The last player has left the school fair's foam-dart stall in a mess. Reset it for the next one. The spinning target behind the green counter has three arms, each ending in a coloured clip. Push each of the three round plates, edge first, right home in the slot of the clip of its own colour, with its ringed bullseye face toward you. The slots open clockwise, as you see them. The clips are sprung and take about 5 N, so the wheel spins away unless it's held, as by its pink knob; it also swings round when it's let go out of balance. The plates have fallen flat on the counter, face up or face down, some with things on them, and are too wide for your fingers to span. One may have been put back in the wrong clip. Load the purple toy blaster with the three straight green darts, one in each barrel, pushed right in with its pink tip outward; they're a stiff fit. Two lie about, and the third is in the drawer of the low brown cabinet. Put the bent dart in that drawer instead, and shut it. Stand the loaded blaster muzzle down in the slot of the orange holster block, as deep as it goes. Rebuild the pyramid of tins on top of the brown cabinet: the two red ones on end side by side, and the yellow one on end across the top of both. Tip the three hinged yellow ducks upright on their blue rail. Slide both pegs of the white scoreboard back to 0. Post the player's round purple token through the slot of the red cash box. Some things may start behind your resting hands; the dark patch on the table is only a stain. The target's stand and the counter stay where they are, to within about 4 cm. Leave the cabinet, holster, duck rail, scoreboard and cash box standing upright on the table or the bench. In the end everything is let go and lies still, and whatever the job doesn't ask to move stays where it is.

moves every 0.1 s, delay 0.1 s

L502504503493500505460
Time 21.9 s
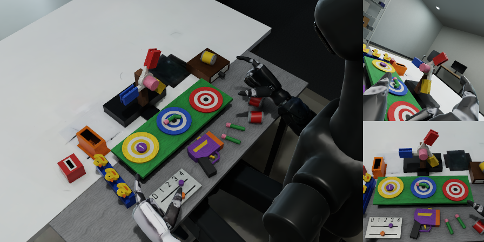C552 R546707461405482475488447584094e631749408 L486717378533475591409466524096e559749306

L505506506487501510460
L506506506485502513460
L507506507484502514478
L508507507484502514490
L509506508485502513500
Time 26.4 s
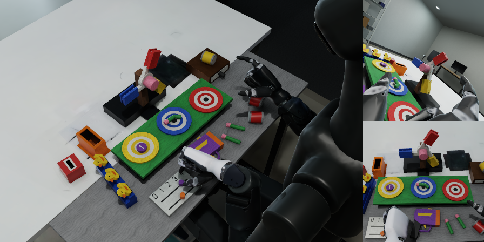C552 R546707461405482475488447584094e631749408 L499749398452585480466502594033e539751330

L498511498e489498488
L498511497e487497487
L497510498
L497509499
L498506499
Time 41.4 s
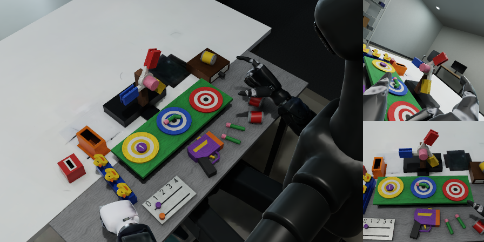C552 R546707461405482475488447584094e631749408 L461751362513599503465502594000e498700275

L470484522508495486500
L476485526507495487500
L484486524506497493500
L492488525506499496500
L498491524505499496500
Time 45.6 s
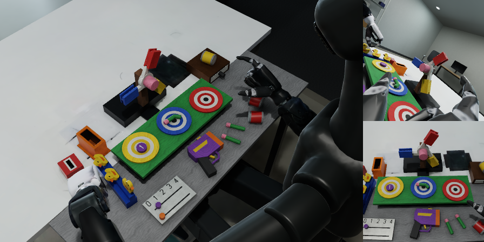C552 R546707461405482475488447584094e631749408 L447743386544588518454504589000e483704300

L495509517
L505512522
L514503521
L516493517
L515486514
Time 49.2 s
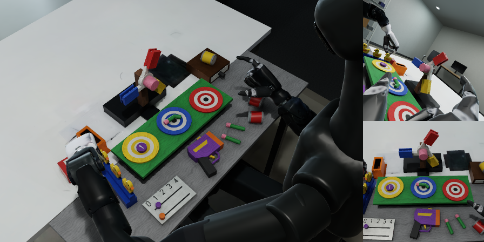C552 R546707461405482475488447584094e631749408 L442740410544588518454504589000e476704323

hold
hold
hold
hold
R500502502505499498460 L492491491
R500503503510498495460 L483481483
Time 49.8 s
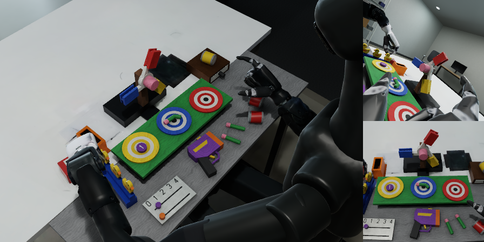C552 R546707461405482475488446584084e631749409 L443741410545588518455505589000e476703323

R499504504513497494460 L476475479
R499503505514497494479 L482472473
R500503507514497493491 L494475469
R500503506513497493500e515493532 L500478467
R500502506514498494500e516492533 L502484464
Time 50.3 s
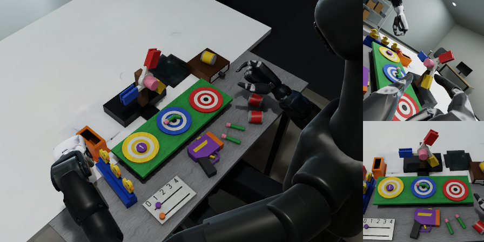C552 R545709461405496468479434572031e635748419 L439730400545587518456504589000e475697316

R500503507515498493500 L504484463
R501503509514498494500 L504484463
R501502507514497494500 L504484462
R503503510516498492500e529471556 L505484462
R506500516516499493500 L505484462
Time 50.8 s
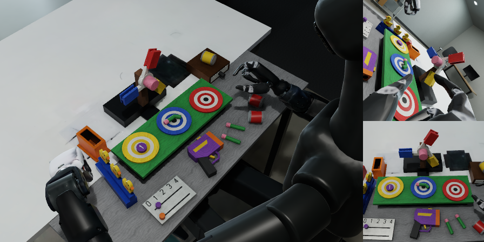C552 R544712461407511464469423556031e643741435 L442722385545587519455504589000e477691301

R503501513516498492500 L505484462
R502502513516498492500 L505484462
R502499511515498494500e511468540 L505485463
R501501510518497493500 L502491476
R502500516521498492500 L499497489
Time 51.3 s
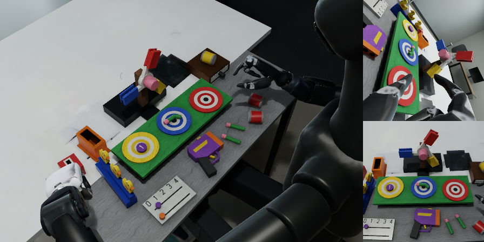C552 R545715463411529464458417537031e650729454 L445715369545587518455505589000e482683287

R501500517521497492500 L500499498
R501499515521496492500e502459537
R500499517522497492500
R500495519522498493500
R499500516521497492500e496465525
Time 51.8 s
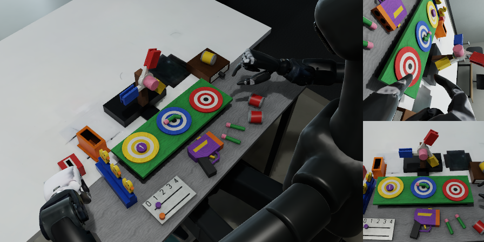C552 R545719468419552473445417507031e652714469 L445714367545588518454505589000e483682285

R499505514520496491500e494464525
R498501521521497493500
R497497526521497495500
R497504522520496493500e489469519
R496504522521496493500
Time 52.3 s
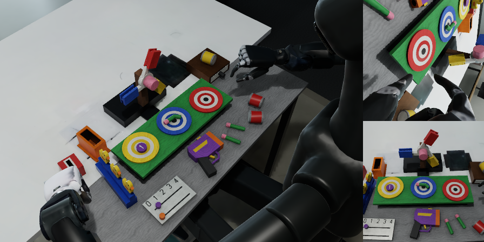C552 R545727473430570486433429478031e649701477 L445714367545588518454505589000e483682285

R495500525521497494500
R495502523520497494500
R495508522519496493500
R495509522519496493500e483478511
R494507524520496494500
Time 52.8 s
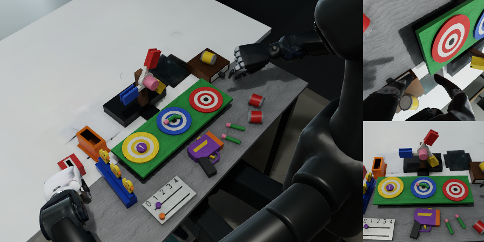C552 R546735482442581506426451453031e643692483 L445714367545588518454505589000e483682285

R491502526520496495500
R491507526519497494500
R492513523518496493500e478484507
R492514521517496493500e477484507
R488503522516497497500
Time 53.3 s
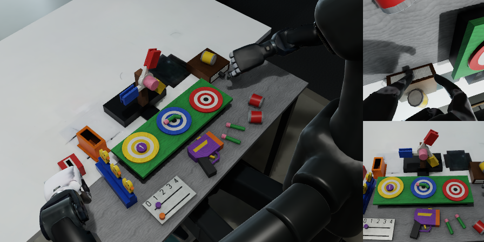C552 R547746493455585528425481437031e636686486 L445714367545588518455505589000e483682285

R485496519513498500500
R492500508507498499500e486489503
R495504505505498498500e486488503
R492498509506498499500
R489494511507499501500
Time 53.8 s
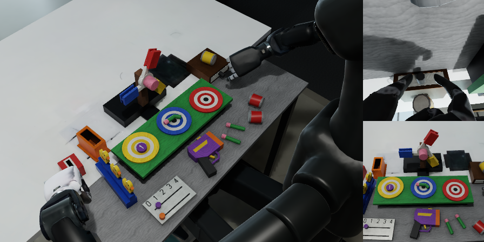C552 R546750499459582540426496432031e630682487 L445714367545588518455505589000e483682285

R493499507506499500500
R496503505504499499500e488491502
R497505506504499498500e487490502
R492496508505498500500
R488492506505499502500
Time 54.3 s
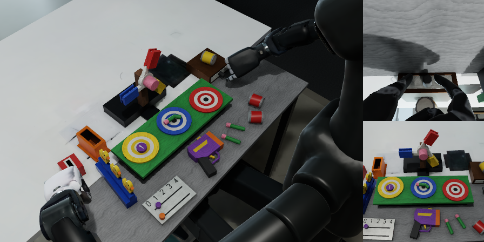C552 R547754502462581545427504431031e626680488 L445714367545588518455505589000e483682285

R494497502
R497499500e495496501
Re496496501
R496497500
R495495500
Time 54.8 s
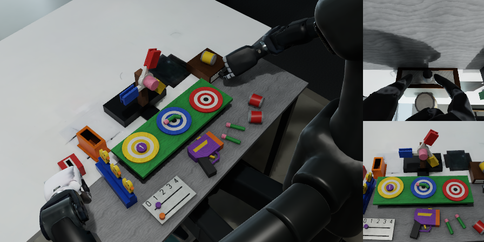C552 R544752504460578548428506431031e624678488 L445714367545588518455505589000e483682285

hold
hold
hold
hold
R497505503
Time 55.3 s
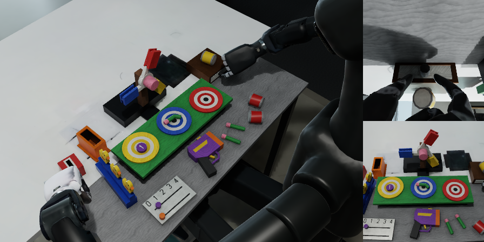C552 R543751504459578548428505431031e623678488 L445714367545588518455505589000e483682285

R494510506
R492515507
R492517505
R496514501499498499470e485506498
R499509498499498499470e491501499
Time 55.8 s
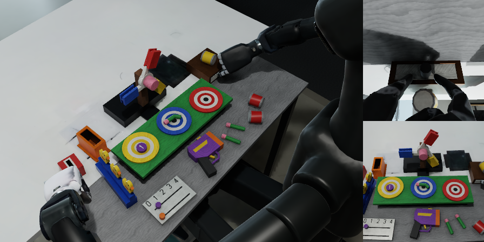C552 R540753508458576549427504432031e619681487 L445714367545588518455505589000e483682285

R499503500500500499490
R501503499500500499490
R502503499500500499490
R506503495
R510503491
R514503488
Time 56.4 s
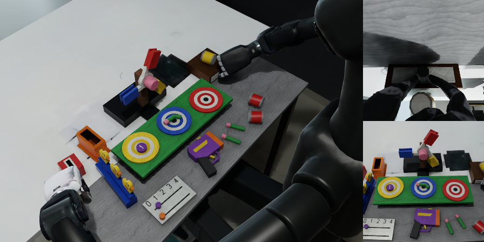C552 R539755508457576548428504431015e617681487 L445714367545588518455505589000e483682285

R516503486
R521503482
R525503478
R527503477
R525503479
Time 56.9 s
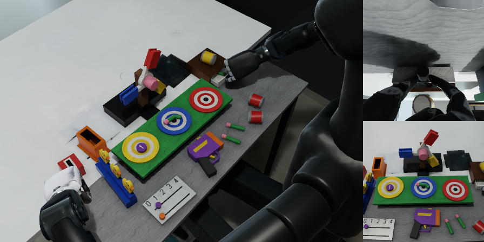C552 R546755501458576549427504431015e626679488 L445714367545588518455505589000e483682285

R522504483
R515504489
R513504490
R512503490
R512503490
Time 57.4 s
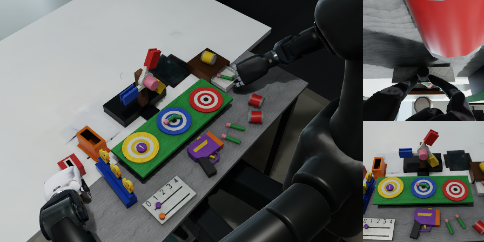C552 R552755495457576549428503431015e632677488 L445714367545588518455505589000e483682285

R510503491
R510503491
R510503491
R510503491
R508503493
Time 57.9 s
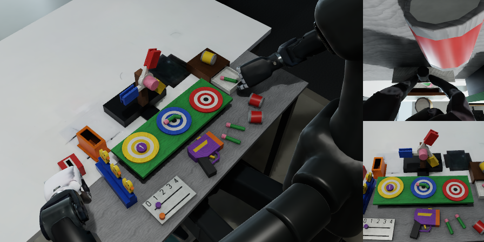C552 R555755493457576549428503431015e635676488 L445714367545588518455505589000e483682285

R506503495
R505503496
R504503497
R504503497
R503503498
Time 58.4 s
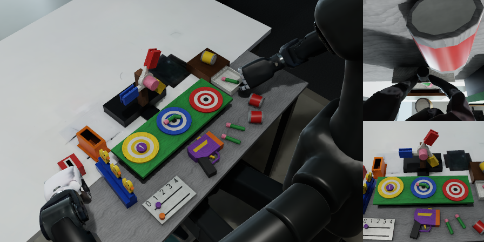C552 R556755492457576548428503431015e636676488 L445714367545588518455505589000e483682285

R503503498
R502503498
R502503499
R502503499
R502503499
R502503499
R502502499
R501502499
R501502499
R501502499
R501502499
R501502499
R501502499
R501502499 L509512501500501502500
R501502499 L519523502500502504500
R501502499 L526533500498503505500
R501502499 L519525497498502502500
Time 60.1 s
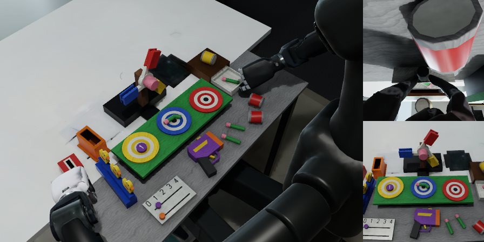C552 R556755492457576548428503431015e636676488 L448718368540590518456502590000e485683283

R501502499 L520524499499502502500
R501502499 L520526500499502504500
R501502499 L528532501499503504500
R501502499 L520523500
R501502499 L520524499499502502500
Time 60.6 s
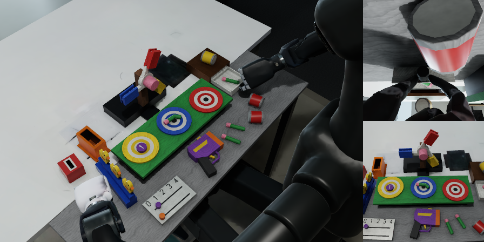C552 R556755492457576548428503431015e636676488 L458730369534593515459500591000e489688279

R501502499 L520527500499502505500
R501502499 L528532501499503504500
R501502499 L522523501
R501502499 L521523501499503501500
R501502499 L520526501499503504500
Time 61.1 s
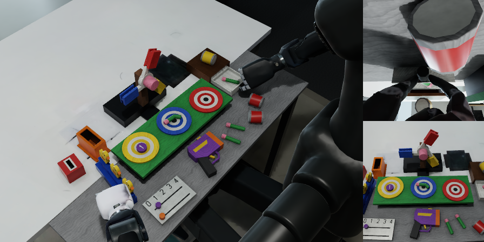C552 R556755492457576548428503431015e636676488 L466740369530595513463499593000e493694277

R501502499 L528532501499503504500
R501502499 L521523501e514522498
R501502499 L520523501500502500500e515524500
R501502499 L518528502500502503500
R501502499 L516522501
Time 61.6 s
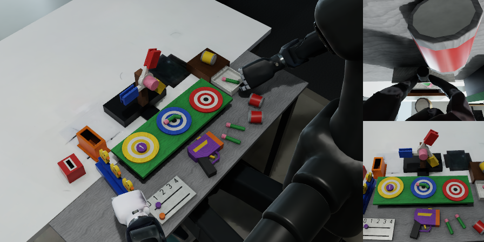C552 R556755492457576548428503431015e636676488 L473750370522597511466497594000e498703276

R501502499 L512518501
R501502499 L503515502
R501502499 L503516503
R501502499 L506516504
R501502499 L508510508
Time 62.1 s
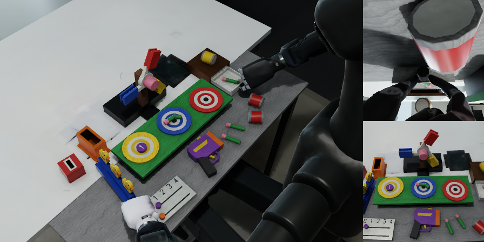C552 R556755492457576548428503431015e636676488 L477759371521597510467497594000e502710277

R501502499 L509505511e507518509
R501502499 L509501512e507518510
R501502499 L510499513
R501502499 L512500513
R501502499 L511500510
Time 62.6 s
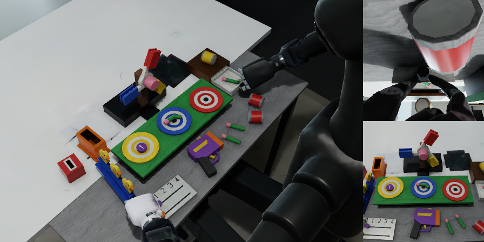C552 R556755492457576548428503431015e636676488 L479761374520598510465497594000e504716280

R501502499 L511501509
R501502499 L511501509e506513507
R501502499 L513501510e508515509
R501502499 L514501511
R501502499 L512502509
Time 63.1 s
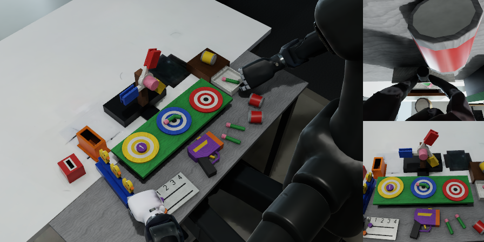C552 R556755492457576548428503431015e636676488 L480761376519598510465497594000e506719283

R501502499 L510502506
R501502499 L508502504
R501502499 L508502503
R501502499 L508502503
R501502499 L508502503
R501502499 L507502503
R501502499 L507502502
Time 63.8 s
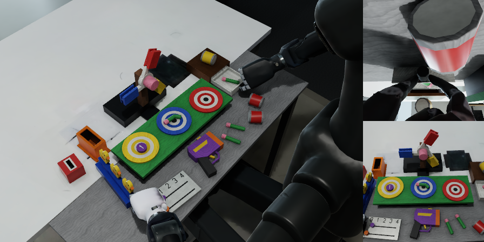C552 R556755492457576548428503431015e636676488 L482761378519597511466496594000e506721284

R501502499 L505502501
R501502499 L503502500
R501502499 L503502500
R501502499 L503502500
R501502499 L502501500
R501502499 L502501500
R501502499 L502501500
R501502499 L502501500
R501502499 L502501500
R501502499 L502501500
R501502499 L502501500
R501502499
R501502499
R501502499
R501502499 L500489496
R501502499 L499476492
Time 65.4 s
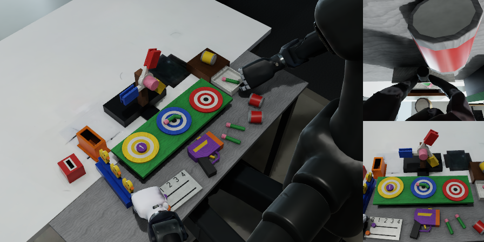C552 R556755492457576548428503431015e636676488 L483761378521597511467497594000e506721284

R501502499 L496469495501505505500
R501502499 L490468499501509510500e488484496
R501502499 L488479502501512512500e490487498
R501502499 L488487505502513513500
R501502499 L488493504502514513500
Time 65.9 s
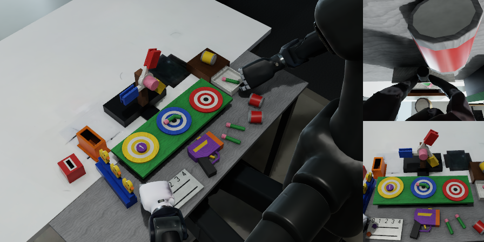C552 R556755492457576548428503431015e636676488 L488752378520598507482496598000e503717283

R501502499 L488496503501514512500
R501502499 L488495504501514513530
R501502499 L488495504502514513530e481477500
R501502499 L488495505502514512520e479473501
R501502499 L487496503500514513506
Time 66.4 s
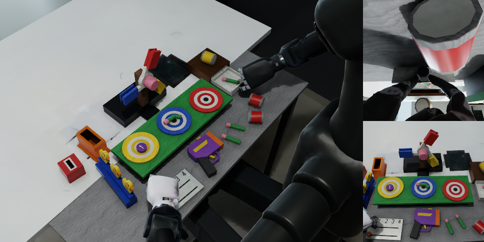C552 R556755492457576548428503431015e636676488 L490752381506600507512492599021e498712283

R501502499 L487495504501515514500
R501502499 L489494506502515513500e483479506
R501502499 L489494506502514512500e481477507
R501502499 L488494506502515513500
R501502499 L488494507502515513500
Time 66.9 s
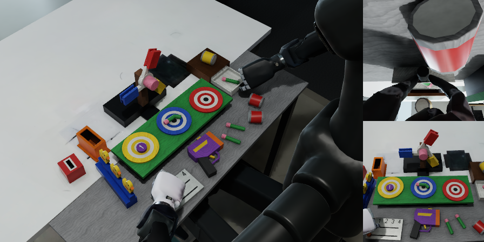C552 R556755492457576548428503431015e636676488 L491753383492599509541496591024e491703285

R501502499 L489494507502515513500
R501502499 L488498507502514512500
R501502499 L487502507502512511500
R501502499 L486505506501506508500
R501502499 L486506505501501505500
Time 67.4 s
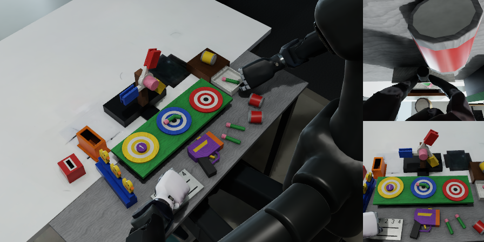C552 R556755492457576548428503431015e636676488 L492755385479597514565503576024e484696291

R501502499 L487502504502499503500e493488505
R501502499 L490499503502498503500e492484505
R501502499 L488497502502499504500
R501502499 L489496502502499503480
R501502499 L488496502501498503480
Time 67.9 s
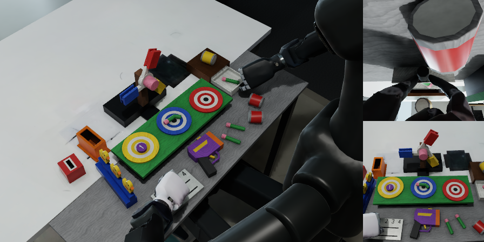C552 R556755492457576548428503431015e636676488 L492758386479597515566503575022e481693293

R501502499 L488496501501498503492
R501502499 L488495502502498503500
R501502499 L488494502502498503500
R501502499 L490496502501498503500
R501502499 L488496500501499503500
R501502499 L487496498
R501502499 L488496497e494483501
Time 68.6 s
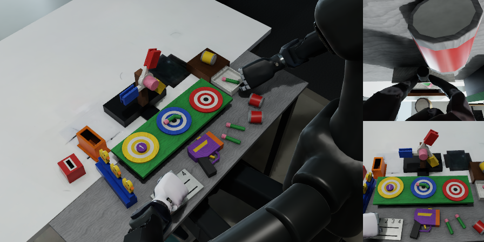C552 R556755492457576548428503431015e636676488 L491758386478597514566504575013e481693293

R501502499 L489496497e493480502
R501502499 L488496497
R501502499 L489496497
R501502499 L492496499
R501502499 L494496500e496489502
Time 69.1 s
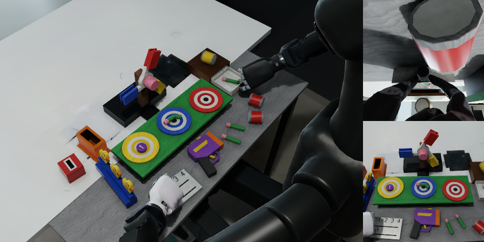C552 R556755492457576548428503431015e636676488 L487758383477596514566505575012e479688293

R501502499 L496496501e496490503
R501502499 L496496501
R501502499 L496496501
R501502499 L496496501
R501502499 L497497501
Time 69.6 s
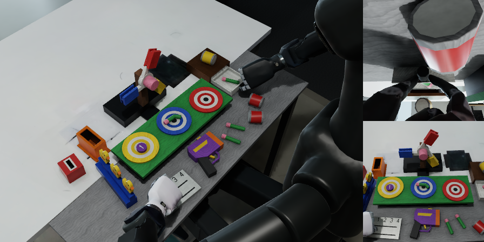C552 R556755492457576548428503431015e636676488 L486758383476596514566505575012e479686294

R501502499 L498497502
R501502499 L500499502501500500505
R501502499
R501502499
R501502499
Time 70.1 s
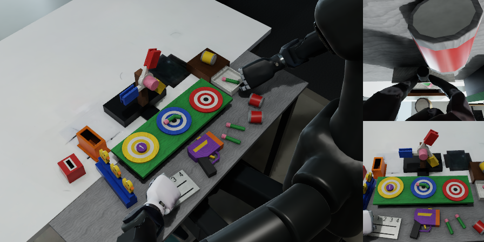C552 R556755492457576548428503431015e636676488 L485757383475596515565505575006e479685294

R501502499
R501502499
R501502499500500499520 L501501500500500499526
R501502499500500499520 L501501500500500499526
R501502499500500499515 L501501499499500500515
R497497502500501501505 L503502498499500499506
R493492505 L503502498
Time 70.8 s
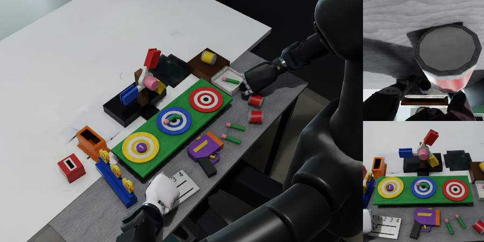C552 R559758490460579547429505430023e637677487 L484756384475596516565504576023e479685294

R495494504 L502501498
R497495503 L501501498
R498497502
R498498502
R502485498 L502488501502501503500
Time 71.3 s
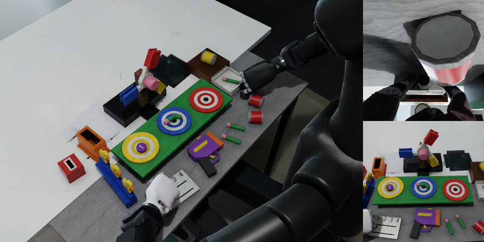C552 R558757490459578547429505430023e637676488 L484756384475596516565504576024e479685294

R505471494 L502475501504501505500
R503465486499495499500 L510477509501503502500
R501466480499492498500 L517486517497506499500
R499469479499492498500 L522492523496508497500e486496529
R498470476499491498500 L525494526495508496500e484495536
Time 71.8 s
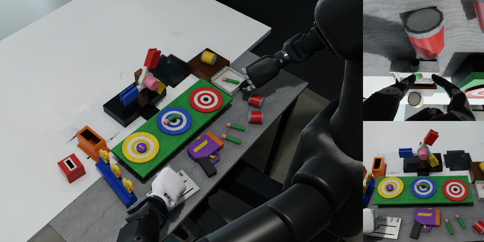C552 R559746483458580542433504425023e639669488 L490750386476596515568505573024e477682296

R498471474499490498500 L524495525494508496500
R497472473499490498500 L524494527494509496500
R498481485500494499500 L526496527494509495515
R498490496 L525497527494509495515e489494547
R500497501e495490500 L522498525495508496510e490490546
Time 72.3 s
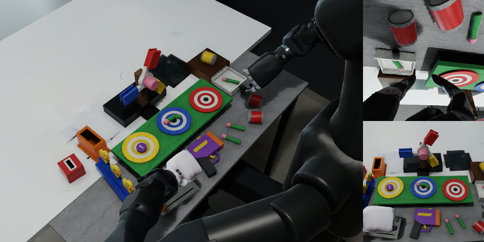C552 R558736472455583535444505417023e639661488 L504750396489599506578505563032e472682312

Re494490500 L511497517497505499505
R496495501 L509497515498504500500
R492491500 L510499512497504499500
L510500511497504498500e497487528
R503504499 L509499510497503498500e497483527
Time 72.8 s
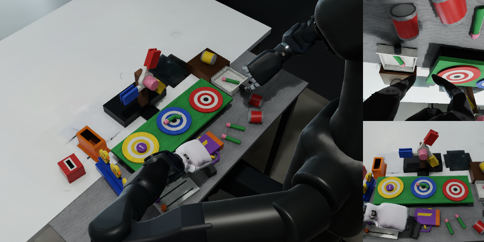C552 R558734473456582536444506417023e638659488 L511749403494600500583505556035e469680326

R501502499 L505498509498502500500
Re494493500 L504498510499502500500
Re494492500 L504499508499502500500e500488519
R496496500 L504500507498502500500e500484520
R496495501 L504499507499503500500
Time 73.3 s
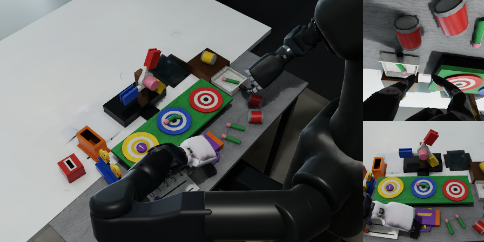C552 R560737473458584535444507418023e637658488 L515750405496600496584505553035e468676334

R503502500 L502498507
R504504500 L501499504e500490510
R501501501 Le500491507
R500500500
L499499501
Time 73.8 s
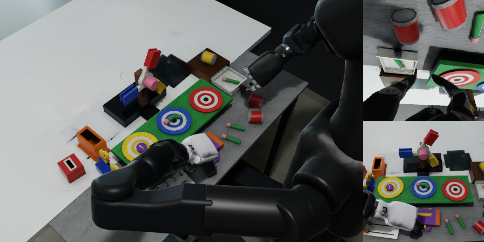C552 R559735473456583535444506417023e636657488 L516749407496600495586506551035e469672340

hold
hold
L510506510
L520513519
L520512516
L512514506e504503520
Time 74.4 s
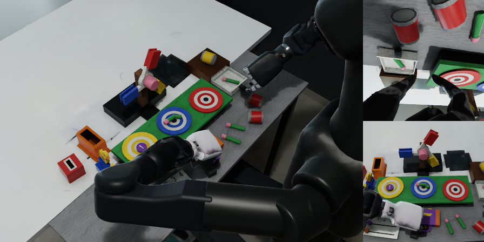C552 R559735473456583536444506417023e636657488 L520751412496600496586505551036e469673345

L503516501e503500514
L499518498
L500516499
L499510500499500500469
L500506498499499499469
